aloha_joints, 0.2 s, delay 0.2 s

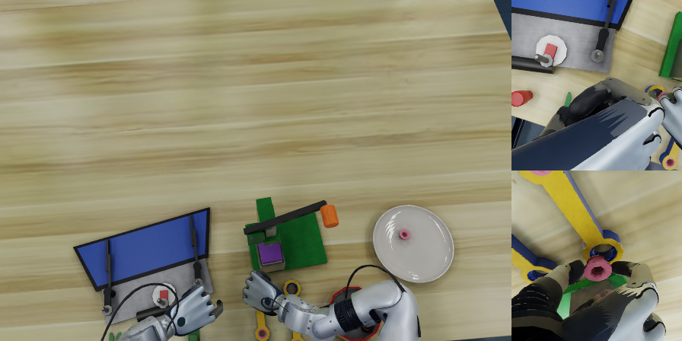R joints -63 -27 109 -16 -56 42 21, 235 47 33, 34 -10 -93, 39 92 5, 24, tips 12 76 135, 13 113 134, -1 78 86, -15 79 84, -29 84 78. L joints -28 115 -66 -38 54 -6 30, 192 173 135, 28 5 -96, 37 -93 6, 59, tips -10 64 136, -14 138 132, 4 82 83, 18 84 81, 32 88 73. Camera 71 45 1030, 43 0 -90, -5 -100 -2
[-0.480, 2.003, -1.151, -0.659, 0.948, -0.111, 0.532, 0.64, -0.010, 0.064, 0.136, -0.014, 0.138, 0.132, 0.004, 0.082, 0.083, 0.018, 0.084, 0.081, 0.032, 0.088, 0.073, -1.106, -0.473, 1.902, -0.284, -0.976, 0.741, 0.372, 0.26, 0.012, 0.076, 0.135, 0.013, 0.113, 0.134, -0.001, 0.078, 0.086, -0.015, 0.079, 0.084, -0.029, 0.084, 0.078]

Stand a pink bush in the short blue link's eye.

[-0.480, 2.003, -1.151, -0.659, 0.948, -0.111, 0.532, 0.68, -0.010, 0.064, 0.136, -0.014, 0.138, 0.132, 0.004, 0.082, 0.083, 0.018, 0.084, 0.081, 0.032, 0.088, 0.073, -1.108, -0.463, 1.901, -0.243, -0.959, 0.684, 0.311, 0.00, 0.012, 0.076, 0.135, 0.013, 0.113, 0.134, -0.001, 0.078, 0.086, -0.015, 0.079, 0.084, -0.029, 0.084, 0.078]
